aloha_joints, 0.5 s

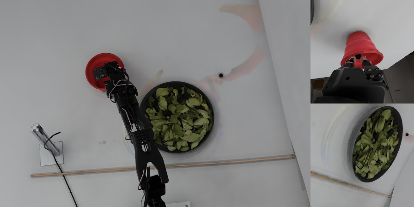R joints -13 45 -57 36 88, 381 98 100, 59 24 -78, -17 97 17, 9. Camera -146 27 1358, 33 -4 -94, -12 -99 0
[-0.232, 0.779, -0.997, 0.620, 1.538, 0.08]

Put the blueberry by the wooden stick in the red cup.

[-0.239, 0.841, -1.063, 0.594, 1.553, 0.04]
